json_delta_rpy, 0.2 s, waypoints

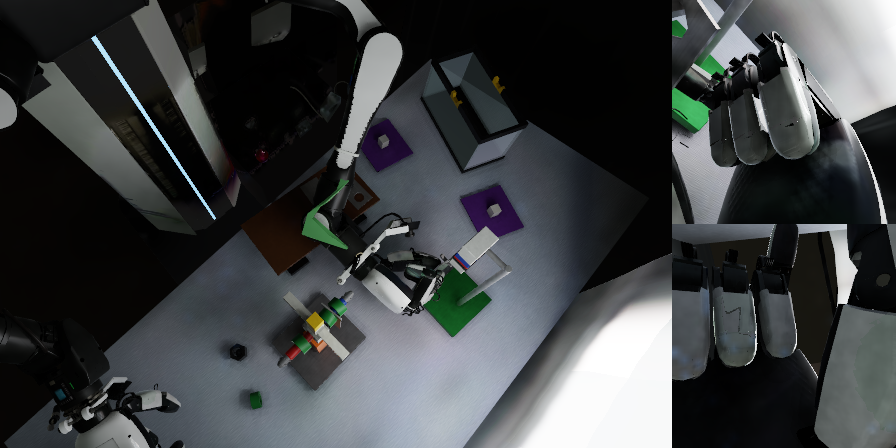R 410 -292 74, 35 69 -63, -89 45 0, 44, tips 39 102 69, 40 34 75, 23 74 8, 39 72 -5, 53 72 -17. L 508 231 78, 27 71 -65, 93 -36 0, 2, tips 32 -87 67, 31 -58 69, 19 -74 9, 32 -73 -5, 47 -73 -20. Camera 541 -50 857, -27 23 -93, 65 76 0

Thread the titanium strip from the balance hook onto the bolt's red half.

{"right": {"position": {"x": 0.1, "y": 0.2, "z": 0.0}, "rotation": {"roll": 0.0, "pitch": 0.0, "yaw": 0.1}, "grip": 0.50, "thumb": {"thumb_x": 0.1, "thumb_y": -0.5, "thumb_z": -0.1}, "index": {"index_x": 0.0, "index_y": 0.2, "index_z": 0.0}}, "left": {"position": {"x": 0.0, "y": 0.0, "z": -0.1}, "rotation": {"roll": 0.0, "pitch": 0.0, "yaw": -0.1}, "grip": 0.00}}
